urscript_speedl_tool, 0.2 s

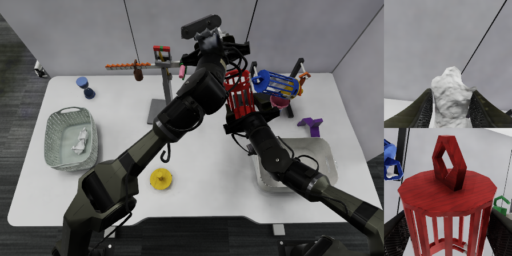R 134 594 380, -22 34 91, -94 16 -29, 71. L 61 432 452, 20 36 91, 94 -33 -7, 35. Camera 857, 0 89 46, 100 0 0

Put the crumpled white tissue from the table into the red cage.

speedl(in_tool([0.000, 0.000, 0.000, 0.00, 0.00, 0.00]), a=5) # right
rq_move(177) # right
speedl(in_tool([-0.004, 0.058, 0.018, -0.08, 0.13, 0.01]), a=5) # left
rq_move(177) # left
